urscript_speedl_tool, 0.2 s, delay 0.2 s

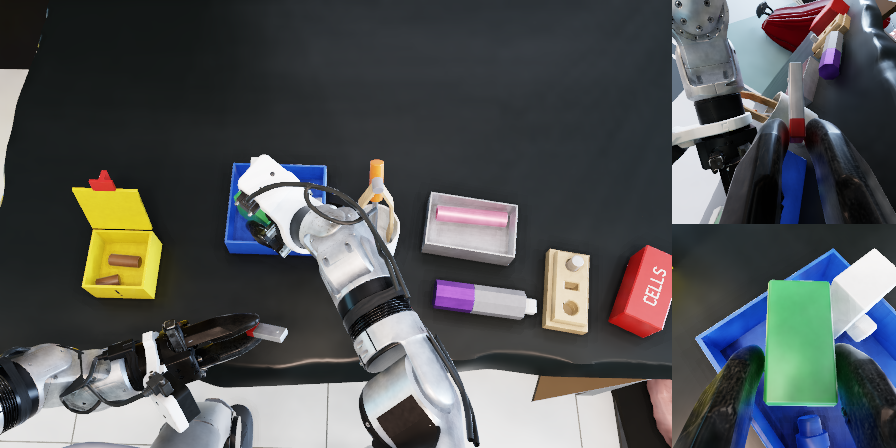R -87 691 299, -54 70 46, 64 -1 77, 34. L -94 652 144, 95 -1 33, 20 82 -53, 8. Camera 740, 0 92 38, 100 0 0

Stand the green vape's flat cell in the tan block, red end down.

speedl(in_tool([0.028, 0.000, -0.057, 0.01, 0.00, 0.01]), a=5) # right
rq_move(88) # right
speedl(in_tool([0.018, 0.014, 0.060, 0.17, 0.02, -0.38]), a=5) # left
rq_move(255) # left
